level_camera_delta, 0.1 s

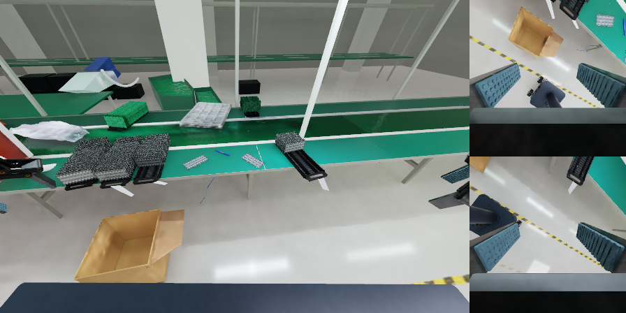R 497 311 245, 0 95 30, 76 -20 62, 84. L -489 317 236, 0 96 27, 78 -17 61, 84. Base. Camera 749, 0 63 77, 100 0 0

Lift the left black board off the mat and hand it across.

R500500500500500500500 L500500500 B510499502
